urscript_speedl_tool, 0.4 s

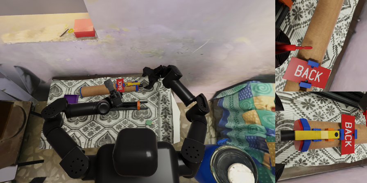R 35 1071 477, -60 80 -6, -10 0 99, 94. L -176 1037 363, -19 88 42, 89 -3 45, 13. Camera 1153, -1 94 35, 100 1 0

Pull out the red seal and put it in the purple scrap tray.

speedl(in_tool([-0.013, -0.001, 0.006, 0.01, -0.55, 0.00]), a=5) # right
rq_move(108) # right
speedl(in_tool([0.097, -0.202, 0.045, 0.29, -0.06, -0.64]), a=5) # left
rq_move(255) # left
